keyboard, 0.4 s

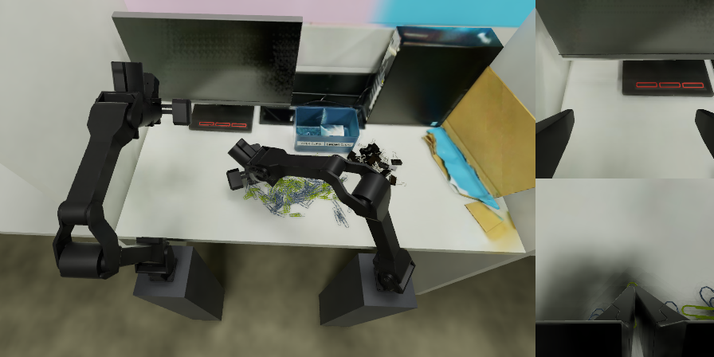R -38 813 494, -15 87 47, 95 0 31, 0. L -276 567 546, 1 67 74, 100 2 -4, 86. Camera 830, 0 86 51, 100 0 0

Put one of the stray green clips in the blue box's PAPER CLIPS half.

R> r10 w2 z21
